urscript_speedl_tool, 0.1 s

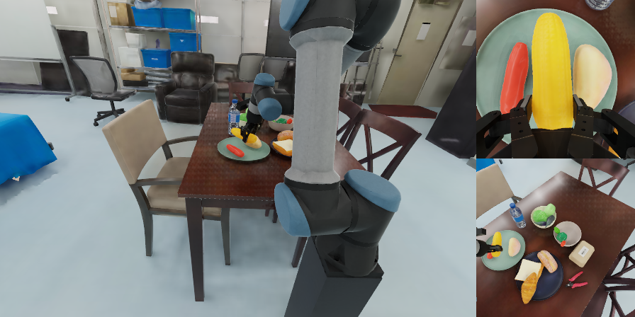R 74 413 941, -12 95 29, 69 -13 71, 47. Camera 502, 3 49 87, 100 -5 0

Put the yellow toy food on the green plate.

speedl(in_tool([0.001, -0.001, -0.006, 0.00, 0.00, 0.00]), a=5)
rq_move(235)
